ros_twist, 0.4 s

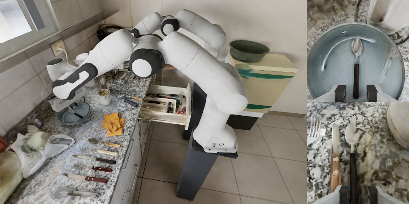R 761 -176 32, -1 27 -96, 100 6 0, 23. L 770 321 92, 5 0 -100, -28 -96 -2, 26. Camera 169 837 694, 17 -73 -67, -97 -23 0

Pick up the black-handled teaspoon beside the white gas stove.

right_twist: {linear: {x: 0.000, y: 0.000, z: -0.020}, angular: {x: 0.00, y: 0.00, z: 0.00}}
right_gripper: {position: 0.024}
left_twist: {linear: {x: -0.043, y: -0.031, z: 0.024}, angular: {x: -0.03, y: 0.12, z: 0.69}}
left_gripper: {position: 0.036}
